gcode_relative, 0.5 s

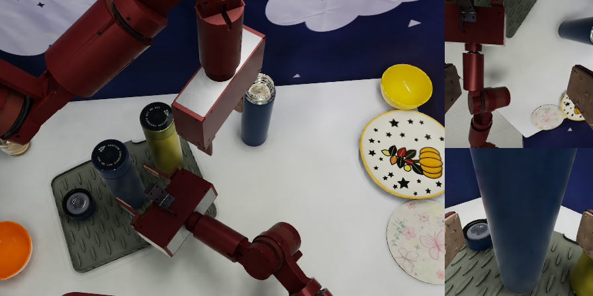R 368 160 141, 48 84 -26, 87 -49 1, 74. L 390 0 376, 0 0 -100, 89 -45 0, 74. Camera 80 -32 962, 42 4 -91, 9 -100 0

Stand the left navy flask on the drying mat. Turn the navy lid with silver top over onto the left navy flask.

T1 G91 G1 X-6.7 Y-12.9 Z15.0 A0.0 B-0.1 C0.0 S74.0
